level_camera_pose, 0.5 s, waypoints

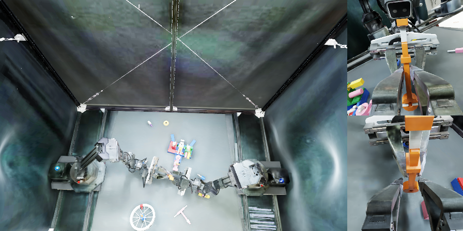R 11 1215 201, -88 29 38, 29 -30 91, 20. L 5 1184 194, 94 -5 -32, -28 36 -89, 7. Camera 1269, 2 90 43, 100 -3 0
R503804300412529538529470591020 L501796298594495468472536411007

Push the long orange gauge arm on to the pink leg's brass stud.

R503804300412529538529470591000 L501796298595495468472536411000
